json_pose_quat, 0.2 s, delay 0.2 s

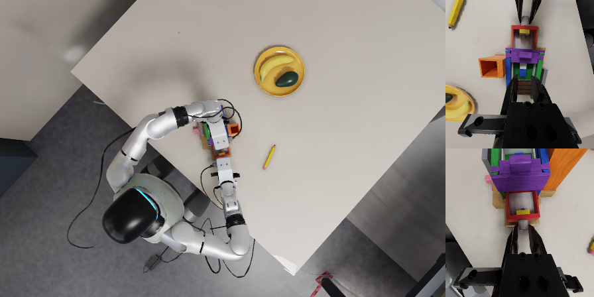R 267 -65 42, 41 58 -70, 81 -58 -1, 17. L 332 37 119, -14 -20 -97, -83 56 1, 24. Camera 266 -65 1327, 3 3 -100, 71 -70 0
{"right": {"position": [0.267, -0.065, 0.042], "rotation": [0.178, -0.822, -0.420, -0.341], "gripper": 0.017}, "left": {"position": [0.332, 0.037, 0.119], "rotation": [0.113, 0.466, -0.876, 0.057], "gripper": 0.024}}

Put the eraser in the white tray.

{"right": {"position": [0.267, -0.065, 0.041], "gripper": 0.000}, "left": {"position": [0.332, 0.036, 0.123], "rotation": [0.116, 0.466, -0.875, 0.063], "gripper": 0.023}}
